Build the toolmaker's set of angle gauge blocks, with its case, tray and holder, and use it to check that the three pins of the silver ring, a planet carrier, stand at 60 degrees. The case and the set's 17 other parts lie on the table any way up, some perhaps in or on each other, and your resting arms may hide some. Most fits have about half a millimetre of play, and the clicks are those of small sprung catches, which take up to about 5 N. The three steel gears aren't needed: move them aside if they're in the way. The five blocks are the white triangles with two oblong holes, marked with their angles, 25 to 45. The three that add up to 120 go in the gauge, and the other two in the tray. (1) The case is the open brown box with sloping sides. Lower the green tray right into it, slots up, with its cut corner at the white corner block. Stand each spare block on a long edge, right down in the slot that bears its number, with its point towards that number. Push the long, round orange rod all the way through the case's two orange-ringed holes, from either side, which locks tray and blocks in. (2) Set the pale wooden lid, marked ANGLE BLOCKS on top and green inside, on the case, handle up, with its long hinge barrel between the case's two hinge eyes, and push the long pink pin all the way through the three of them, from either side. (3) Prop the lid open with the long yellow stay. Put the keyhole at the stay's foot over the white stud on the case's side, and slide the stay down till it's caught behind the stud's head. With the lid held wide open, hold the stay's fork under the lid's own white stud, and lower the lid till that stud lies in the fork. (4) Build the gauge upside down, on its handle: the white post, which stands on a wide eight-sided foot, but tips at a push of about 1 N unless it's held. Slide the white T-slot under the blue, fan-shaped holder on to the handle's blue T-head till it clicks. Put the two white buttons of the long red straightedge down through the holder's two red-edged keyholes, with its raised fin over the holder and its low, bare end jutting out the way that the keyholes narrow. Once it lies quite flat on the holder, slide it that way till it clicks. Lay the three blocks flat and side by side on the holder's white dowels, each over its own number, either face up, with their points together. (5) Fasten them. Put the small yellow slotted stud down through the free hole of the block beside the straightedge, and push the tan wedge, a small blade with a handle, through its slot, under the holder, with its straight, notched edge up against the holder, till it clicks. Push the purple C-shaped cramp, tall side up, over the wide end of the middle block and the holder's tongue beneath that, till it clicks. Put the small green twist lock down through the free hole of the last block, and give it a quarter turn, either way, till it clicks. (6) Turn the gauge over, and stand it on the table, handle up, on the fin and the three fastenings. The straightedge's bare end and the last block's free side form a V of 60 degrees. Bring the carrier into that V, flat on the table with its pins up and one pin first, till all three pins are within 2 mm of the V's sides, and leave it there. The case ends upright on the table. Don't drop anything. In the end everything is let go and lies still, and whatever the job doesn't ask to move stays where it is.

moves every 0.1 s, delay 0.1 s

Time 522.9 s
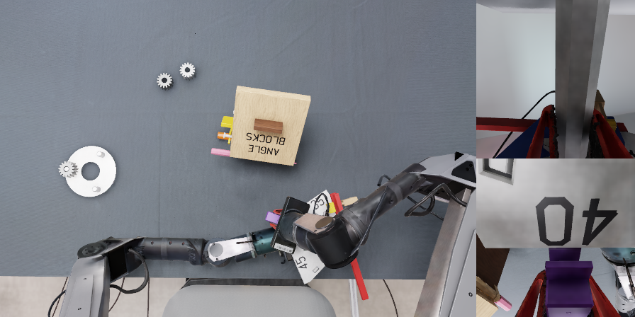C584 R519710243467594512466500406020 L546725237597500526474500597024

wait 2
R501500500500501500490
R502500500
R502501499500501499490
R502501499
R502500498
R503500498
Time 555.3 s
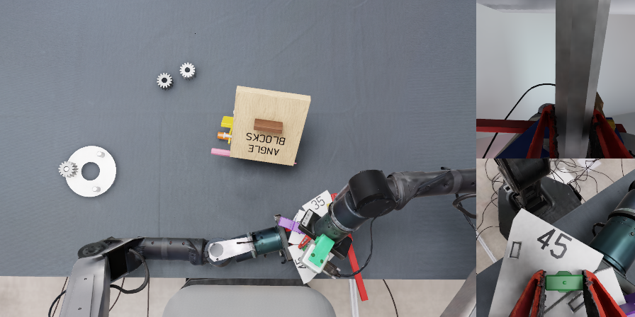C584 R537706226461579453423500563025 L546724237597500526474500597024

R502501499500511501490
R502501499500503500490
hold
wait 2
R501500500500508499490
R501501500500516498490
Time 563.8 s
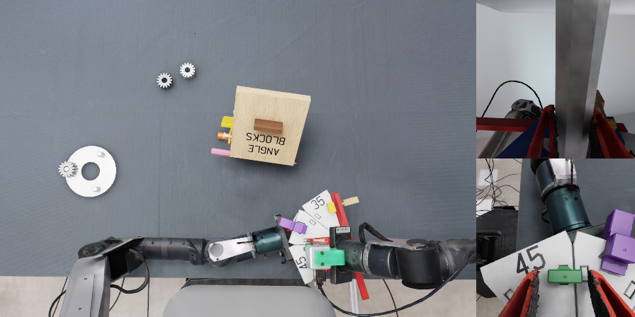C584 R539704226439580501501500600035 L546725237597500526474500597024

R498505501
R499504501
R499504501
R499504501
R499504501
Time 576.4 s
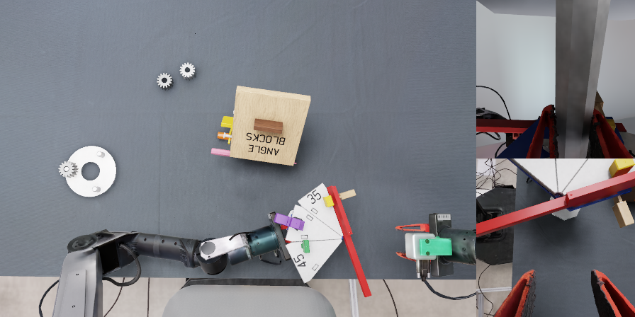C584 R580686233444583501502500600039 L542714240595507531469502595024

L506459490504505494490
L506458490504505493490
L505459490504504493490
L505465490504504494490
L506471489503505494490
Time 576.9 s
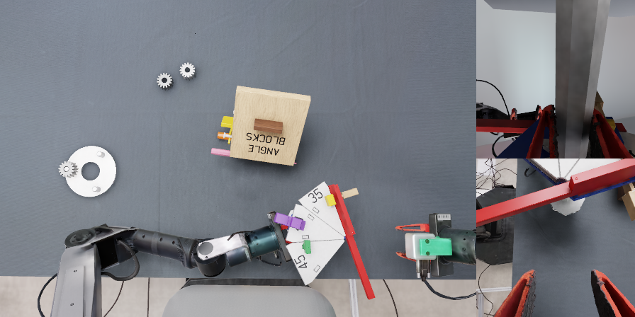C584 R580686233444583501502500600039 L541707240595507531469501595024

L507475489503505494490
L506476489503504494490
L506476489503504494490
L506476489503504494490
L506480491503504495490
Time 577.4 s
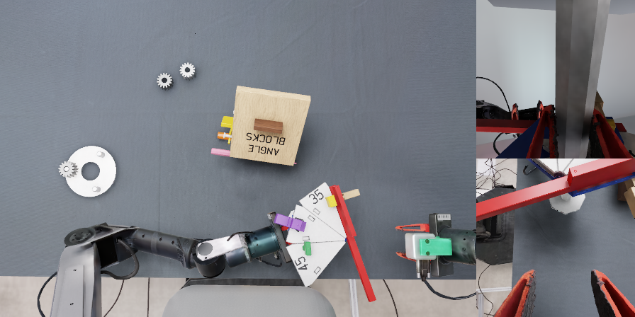C584 R580686233444583501502500600039 L541704239596504529471501596024

L505487494502503497490
L502494497
L501498499
hold
hold
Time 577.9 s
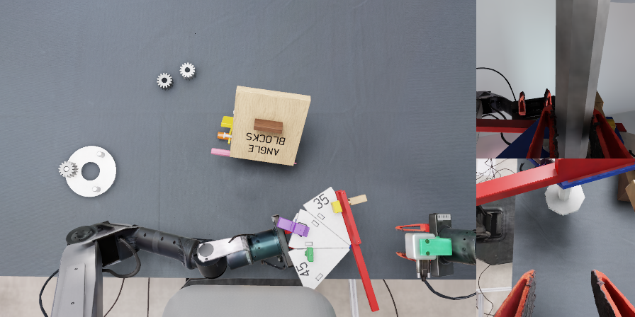C584 R580686233444583501502500600039 L543701238596501527473500596024

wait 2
L499501499499500500490
L494503499495502499490
L488507498490504498490
L479512500487506498490
L471517503483507499490
L463518505479507500490
L457518506476507501490
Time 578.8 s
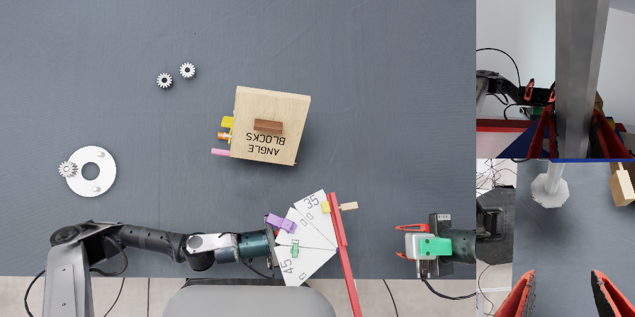C584 R580686233444583501502500600039 L534703235599499513488528595024

L451516506473507500490
L447511507471507499490
L443508508470506500490
L441503509470505501490
L440498509468505500490
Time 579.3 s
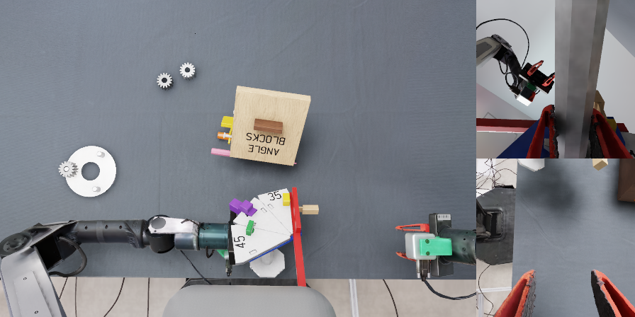C584 R580686233444583501502500600039 L512703234600497497505572569024

L441493509470504499490
L444490510472503500490
L448489510474502500490
L453487510478501499490
L460489509481500500490
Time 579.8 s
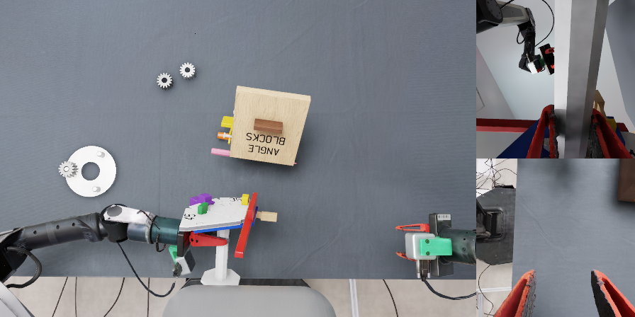C584 R580686233444583501502500600039 L489695234599488488515594529024

L469492509485499500490
L478495509490497500490
L487499508494497501490
L492501507496497501490
L494501506497498501490
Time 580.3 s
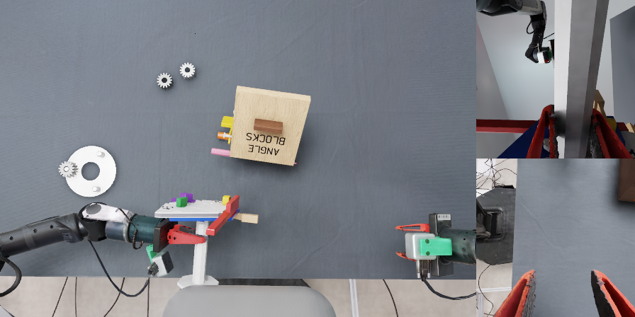C584 R580686233444583501502500600039 L482693235598486489516597518024

L494501506496498501490
L494501506497498501490
L494501506497497500490
L495501505497498500490
L497502503
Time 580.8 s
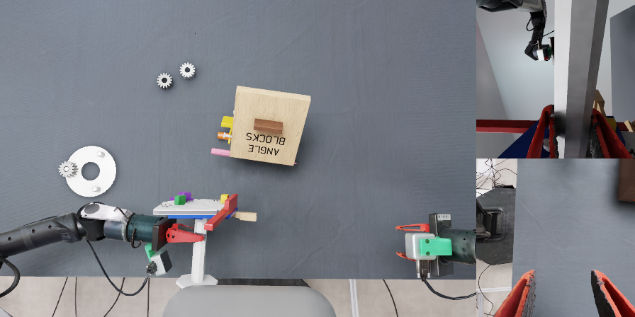C584 R580686233444583501502500600039 L481693236599486490515598516024

L498501501
hold
L498501501497499500490
L496503505489498501490
L492507510479496501490
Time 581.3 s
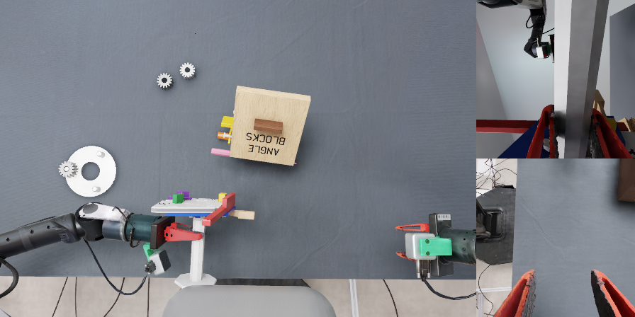C584 R580686233444583501502500600039 L480693237599486492515598509024

L487512515471494501490
L483517519464493500490
L479521521459492499490
L475523521456491497490
L471525520455490495490
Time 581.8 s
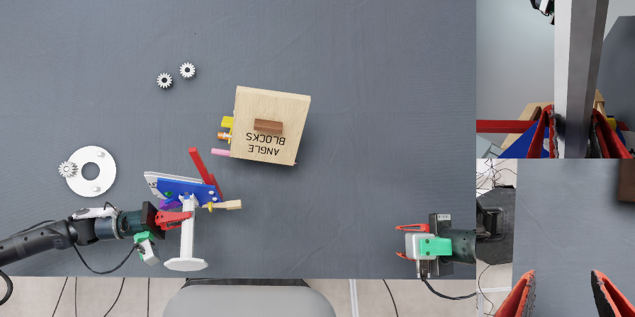C584 R580686233444583501502500600039 L472701247598487515519582446024

L468527519455489494490
L466529517457488493490
L466527513461488493490
L468525510467489493490
L473521507474490493490
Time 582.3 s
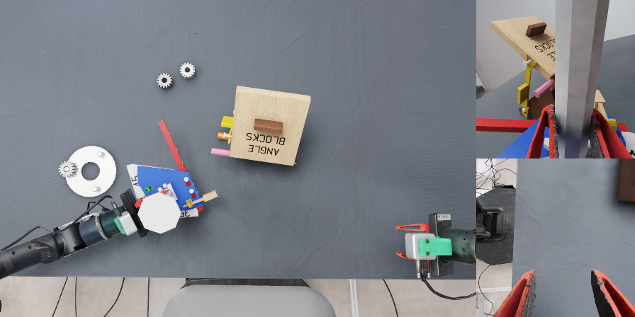C584 R580686233444583501502500600039 L456715256590498543542518411024

L478515505481492495490
L487506502490496496490
L494500500
L498497500
L500495500503501500490
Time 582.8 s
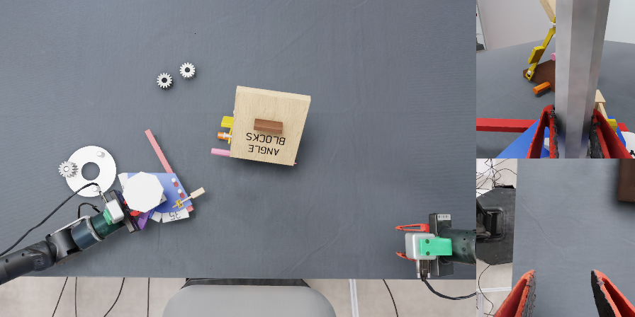C584 R580686233444583501502500600039 L450721258586503551551497414024

L500495500503501500490
L500495500503501500490
L501495500503501500490
L500496500
L500497500
L500498500
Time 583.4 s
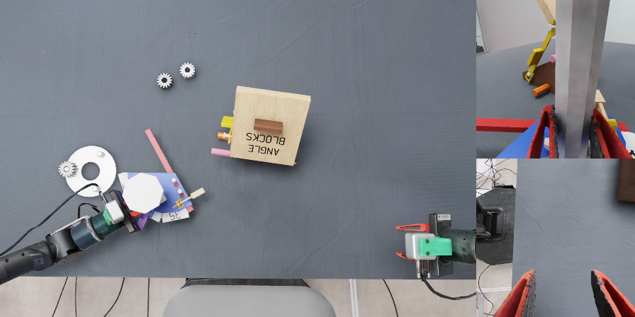C584 R580686233444583501502500600039 L451720258587502550550499413024

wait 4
L501504500
L502507500501500499490
L501510500
L502512499
L502510499
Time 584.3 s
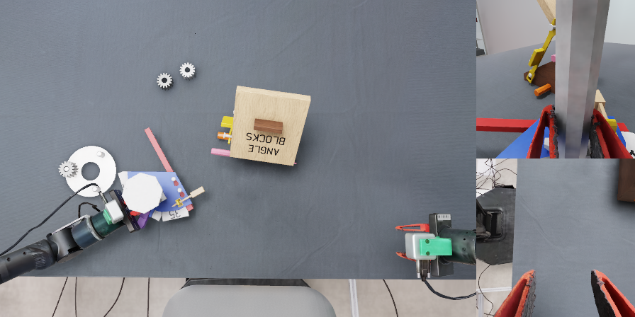C584 R580686233444583501502500600039 L450722258587501550550500413024

L502509499501500499490
L502509499
L502507499
L502507499
L501506499
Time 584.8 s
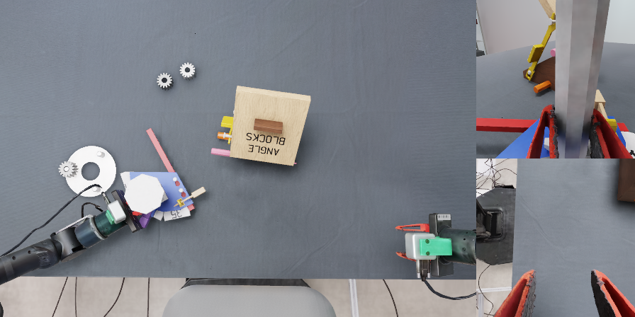C584 R580686233444583501502500600039 L450724258587499550550501413024

L501507499
L502507499
L502506499
L502506499
L501505499
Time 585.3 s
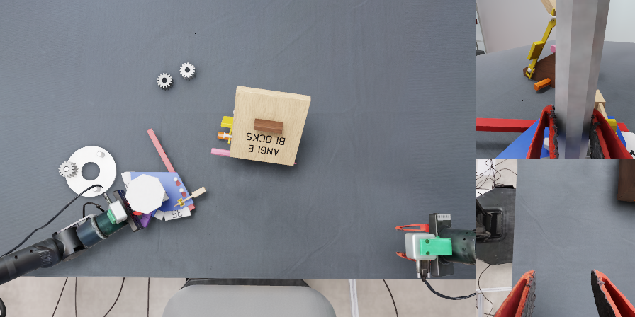C584 R580686233444583501502500600039 L450726258587500550550501413024

L501505499
L501504499
L502505499
L501504499
L501505499
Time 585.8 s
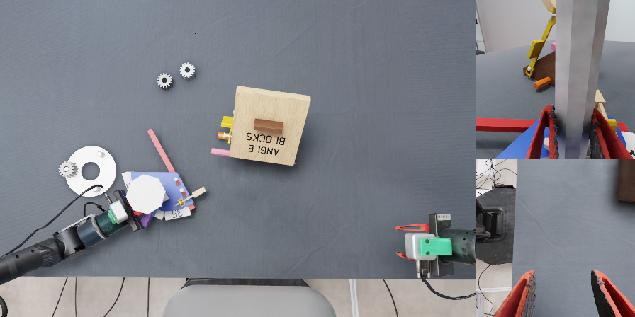C584 R580686233444583501502500600039 L450727258587500550550501413024

L501505499
L501505499
L502505499
L502504499
L501504499
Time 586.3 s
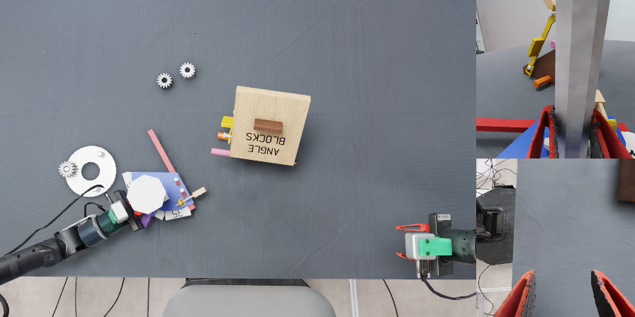C584 R580686233444583501502500600039 L451728258587500550550501413024

L501505499
L501505499
L501505499
L502503499
L501503499
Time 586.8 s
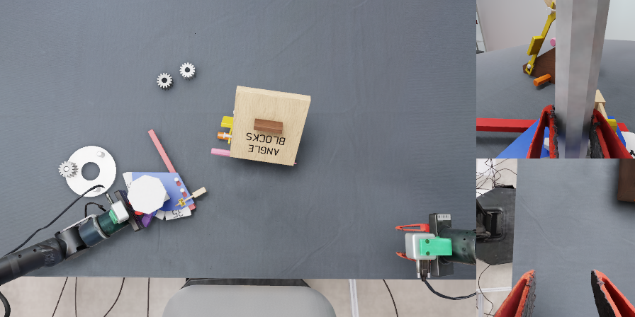C584 R580686233444583501502500600039 L450729258587500550550502413024

L501503499
L501503499
L501502499
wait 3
L500501500
L500502500
L500502500
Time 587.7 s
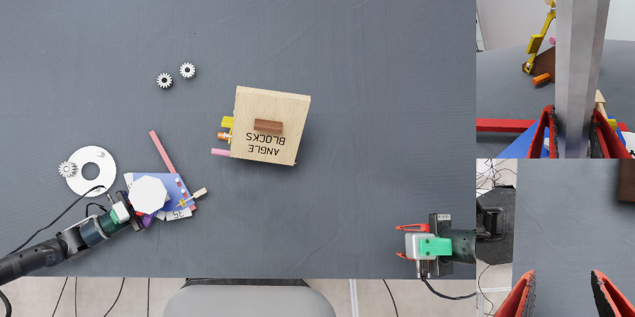C584 R580686233444583501502500600039 L451730258587499550550501413024

L500502500
L500502500
L500502500
L500502500
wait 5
L500501500500499500537
L500501500500499500537
L500507499498500502530
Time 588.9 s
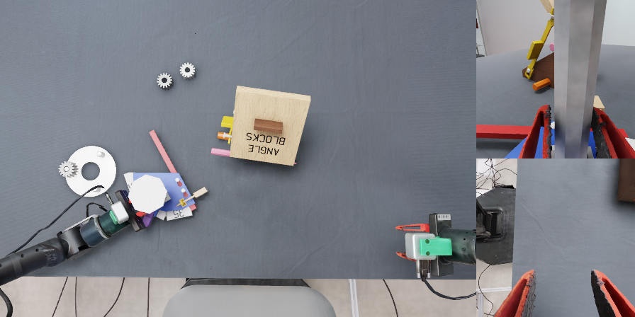C584 R580686233444583501502500600039 L452727258587494550550501413050

L497511499497500503509
L497508499
L497506499
L499504499
L495502497
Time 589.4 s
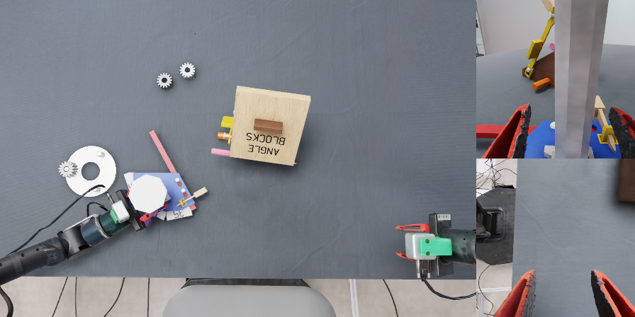C584 R580686233444583501502500600039 L451729258587497550550501413060

L490501496
L488501494
L486501493
L486501492
L487502493
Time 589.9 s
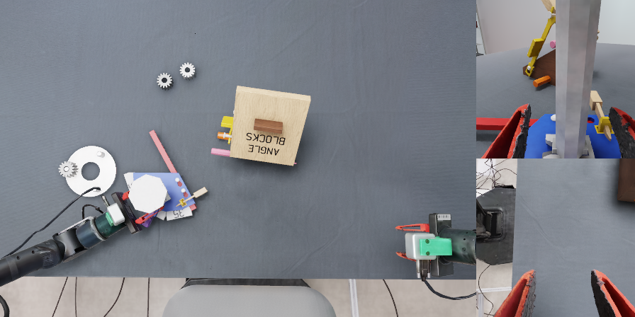C584 R580686233444583501502500600039 L448729256587497550550501413060

L487502493
L488501493
L489501494
L490501494
L492501495
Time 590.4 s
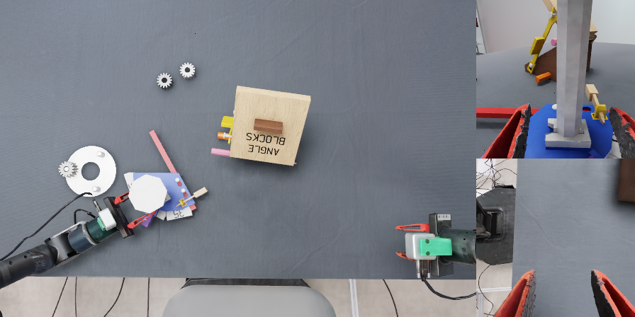C584 R580686233444583501502500600039 L443729254587497550550501413060

L492501496
L492500496
L492500496
L493501496
L494501496
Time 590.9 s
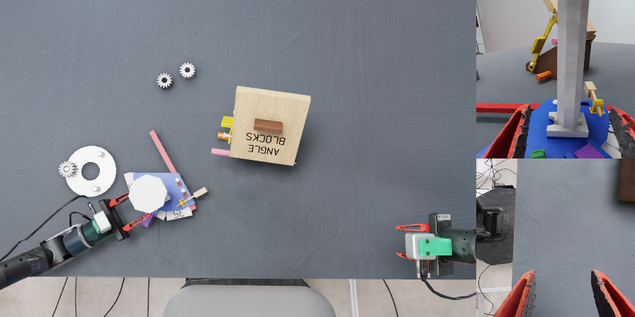C584 R580686233444583501502500600039 L441729252587497550550501413060

L494500496
L494500497
L494501497
L495500497
L496500497
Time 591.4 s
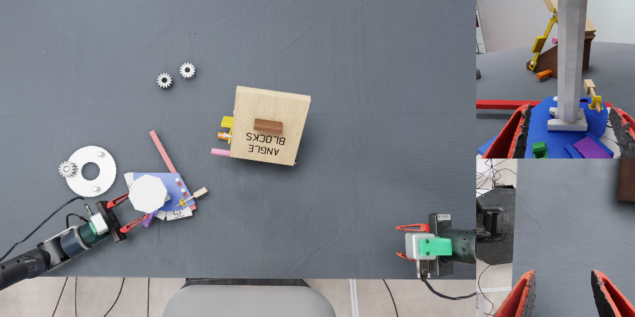C584 R580686233444583501502500600039 L439729251587497550550501413060

L496500497
L496500497
L495500497
L495500498
L495501498
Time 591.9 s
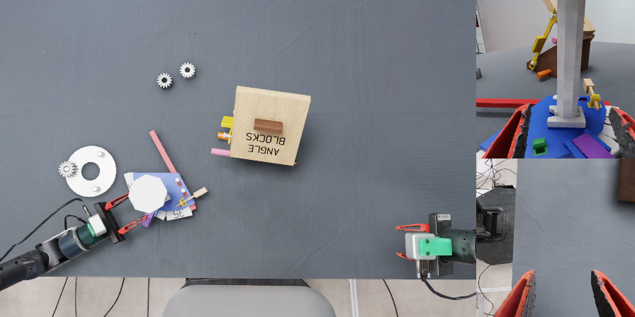C584 R580686233444583501502500600039 L438729251587497550550501413060

L496501497
L496500497
L495500497
L495500497
L496500498
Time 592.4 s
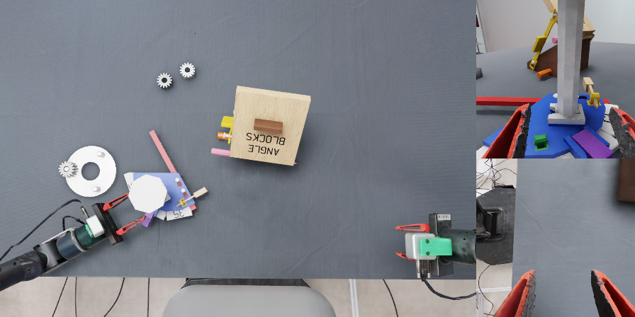C584 R580686233444583501502500600039 L437729250587497550550501413060

L498500499
L498500499
L498500499
L498500499
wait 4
L500500501500499501500
L499501507500498503500
L497503514499498506500
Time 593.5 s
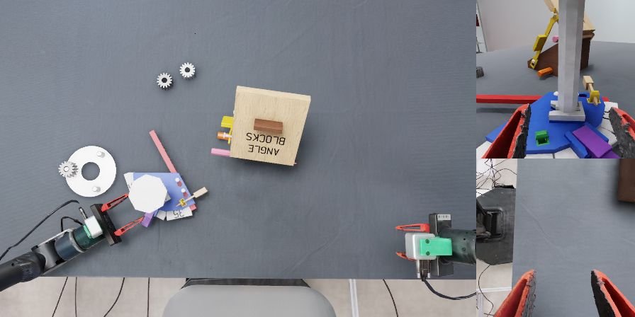C584 R580686233444583501502500600039 L436730250586499551551501414060

L497504521498497509500
L494502528498495511500
L492501532497495513500
L490500533496495514500
L488498534496495515500
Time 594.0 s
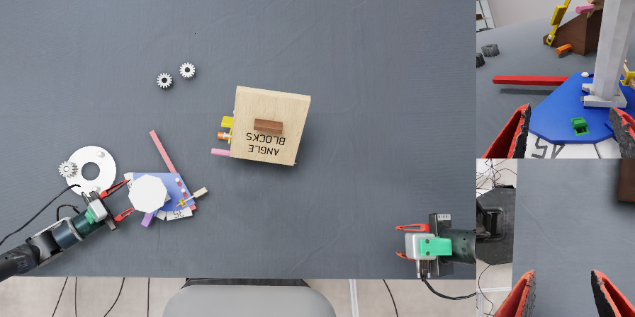C584 R580686233444583501502500600039 L432735262580521556556505418060

L486496532496495516500
L484495530495495516500
L482492526493496516500
L482491521492496516500
L481488517493497515500
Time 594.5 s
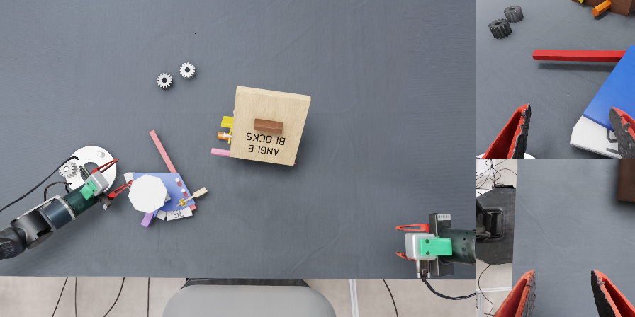C584 R580686233444583501502500600039 L424736274565551557560511421060

L483487511492498514500
L483486506492499514500
L484484501492499512500
L486484498492500511500
L488485495493500510500
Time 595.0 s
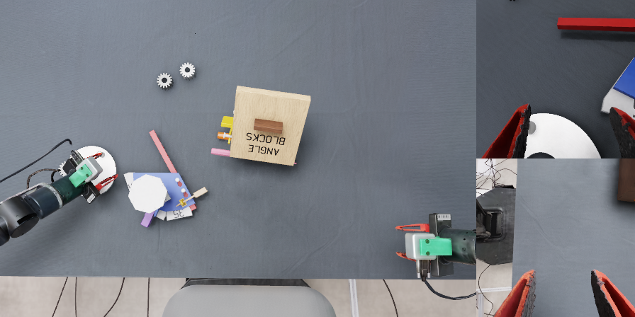C584 R580686233444583501502500600039 L415732275548574547560512421060

L491486495494501508500
L492488494495501506500
L494490496497501505500
L498493497498501503500
L501495499
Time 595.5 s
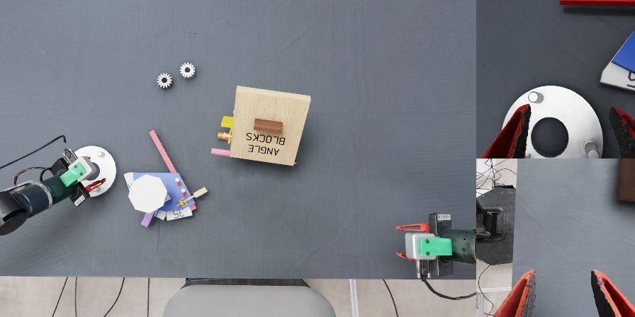C584 R580686233444583501502500600039 L410728272540582541559511420060

L502497500
L502498499
L502499499
L502499499
L502499499
hold
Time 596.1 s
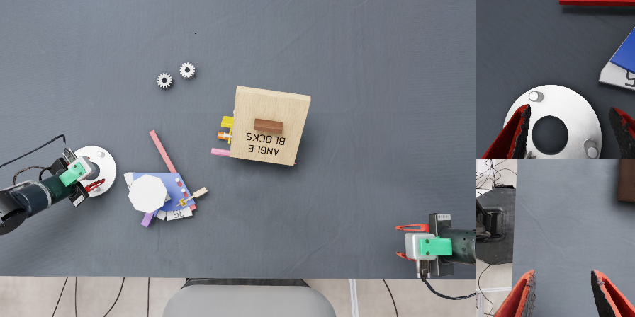C584 R580686233444583501502500600039 L411728272540582540558511419060

hold
hold
L498502501499500501500
L491506503497501505500
L483510506495502509500
L477513509493503512500
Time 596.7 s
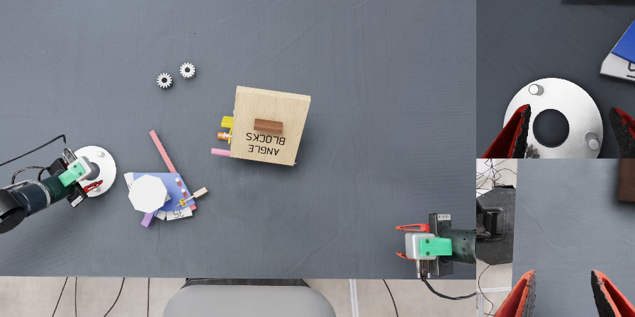C584 R580686233444583501502500600039 L406730272534587536556512418060

L475513510490503514500
L473510510488504515500
L474505509488505515500
L476500508488505514500
L480497507488505512500
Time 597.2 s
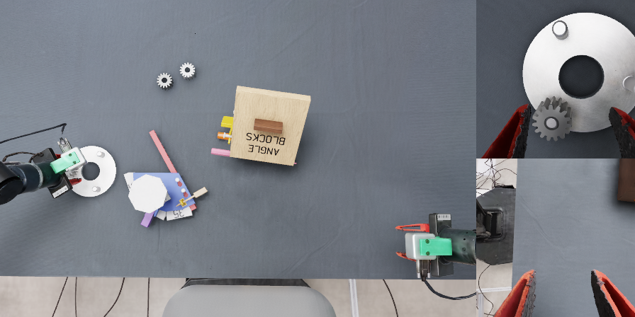C584 R580686233444583501502500600039 L391735273510599513547507412060

L485495506489504509500
L490494506491503506500
L495495505495502504500
L500498505
L501500503
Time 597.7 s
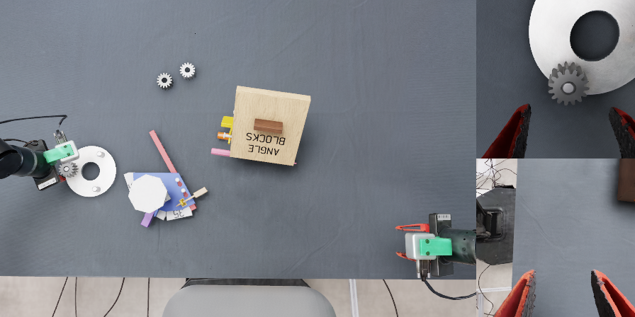C584 R580686233444583501502500600039 L385732274500600500542500409060

hold
hold
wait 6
L500506499
L500512499
L500515499
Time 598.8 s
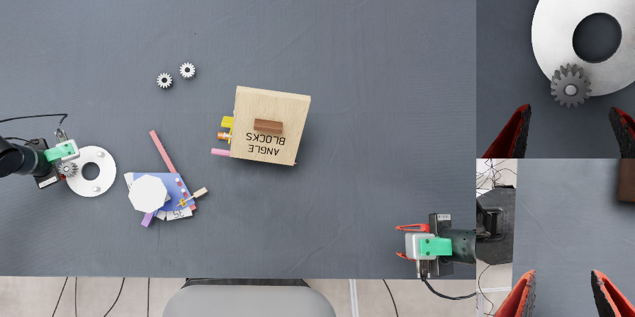C584 R580686233444583501502500600039 L385733275500600500543501410060

L500516497
L500515497
L500513498
L501512499
L501511499
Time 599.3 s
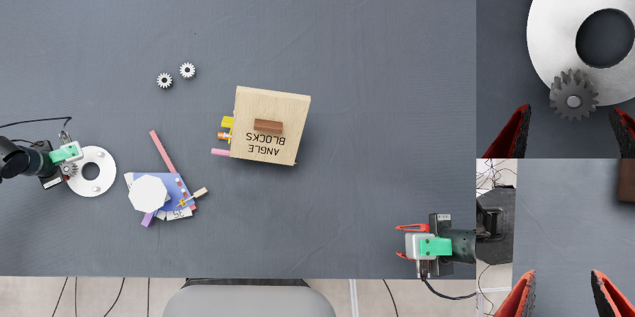C584 R580686233444583501502500600039 L385739274500600500543500410060

L501510499
L501509499
L501509499
L501508499
L500508499
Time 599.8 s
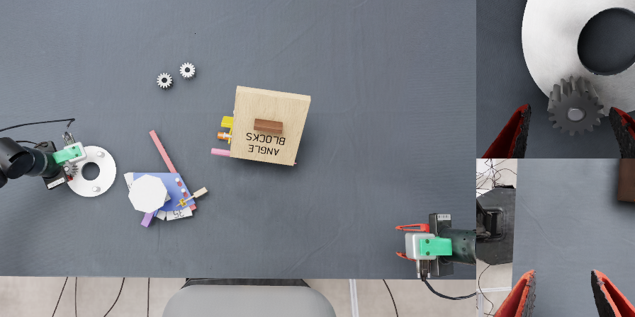C584 R580686233444583501502500600039 L385743274500600500543500410060

L500505499
L501505499
L501505500
L501506499
L500505499
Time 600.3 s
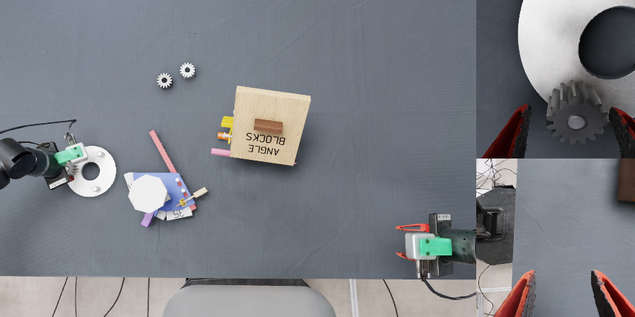C584 R580686233444583501502500600039 L385745274500600500543500409060

L500504499500500500460
L500502499500500500460
L501502500500500500460
L501501500500500500460
L500501500500500500460
